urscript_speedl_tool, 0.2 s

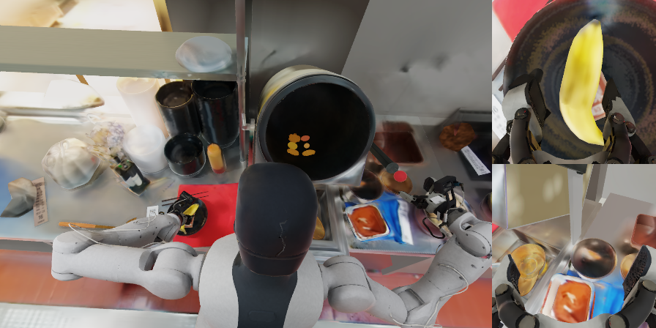R 617 804 432, -40 25 88, 91 1 41, 121. L -285 1150 460, 12 80 58, 85 23 -48, 62. Camera 1331, 1 84 54, 100 -1 0

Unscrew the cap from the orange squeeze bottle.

speedl(in_tool([0.000, 0.000, 0.000, 0.00, 0.00, 0.00]), a=5) # right
rq_move(0) # right
speedl(in_tool([0.026, -0.020, -0.066, 0.00, 0.01, 0.00]), a=5) # left
rq_move(121) # left
